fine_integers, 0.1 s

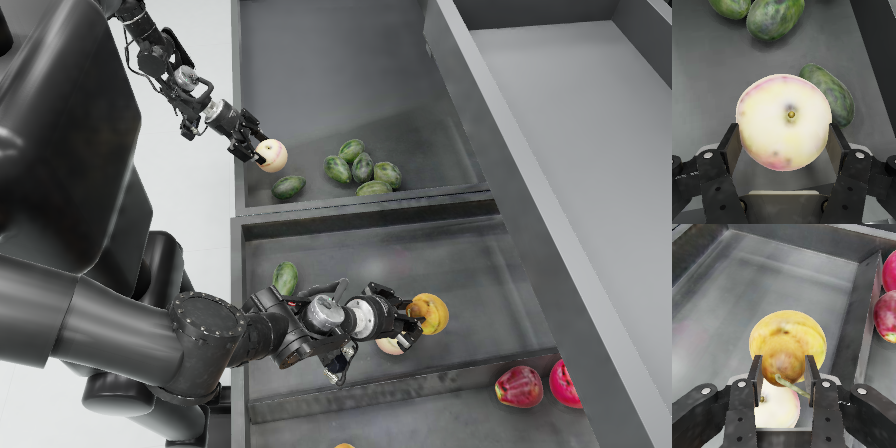R 518 -46 157, 66 37 -65, 48 -88 -1, 36. L 205 451 102, 64 -5 -77, -6 -100 1, 71. Camera 362 -463 984, 2 61 -79, 100 -3 0
51818,-4611,15654,-25910,-6634,-11880,3647,20470,45068,10193,29272,-817,10525,7060

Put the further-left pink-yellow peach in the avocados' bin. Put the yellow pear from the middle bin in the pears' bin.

51782,-4480,15661,-25858,-6713,-11915,0,20540,45245,8503,29419,-600,10548,3070
